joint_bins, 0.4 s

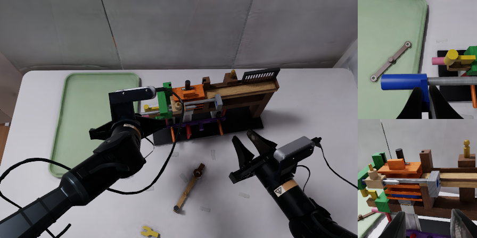R joints 35 68 -16 14 -40 -2, 294 -140 251, 87 46 -15, 44 -88 -16, 36. L joints -44 91 -69 41 53 -73, 351 126 238, 64 10 -76, 15 -99 -1, 6. Camera 67 12 864, 41 -1 -91, -1 -100 0

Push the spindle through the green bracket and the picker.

127 128 128 127 128 129 94 121 138 116 128 134 124 7
